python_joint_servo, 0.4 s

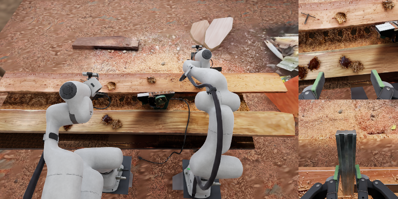R joints 0 51 0 -77 6 160 -10, 868 -294 136, 54 4 -84, 11 -99 2, 29. L joints 6 -62 7 -161 2 126 11, 345 363 393, 45 0 -89, 0 -100 0, 85. Camera -125 41 1246, 48 1 -88, 6 -100 1
right.servo_j([0.007, 0.885, 0.004, -1.342, 0.113, 2.795, -0.172])
right.gripper.move(0.029)
left.servo_j([0.100, -1.084, 0.115, -2.804, 0.035, 2.191, 0.198])
left.gripper.move(0.085)

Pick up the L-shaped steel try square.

right.servo_j([-0.015, 0.959, 0.038, -1.228, 0.136, 2.804, -0.186])
right.gripper.move(0.000)
